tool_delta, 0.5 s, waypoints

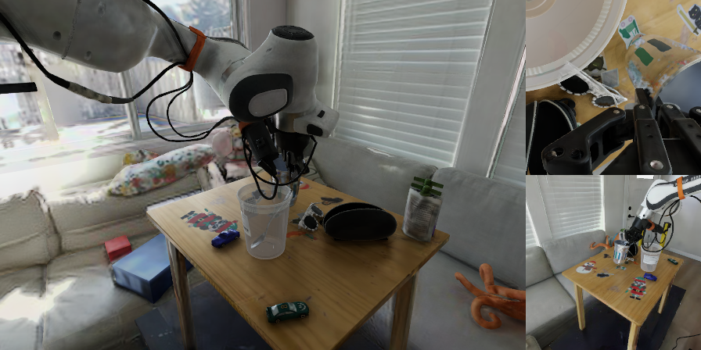R 67 287 668, 6 91 41, -28 -38 88, 7. Camera 413, -1 39 92, 100 2 0

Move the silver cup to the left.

R494521479501499500499
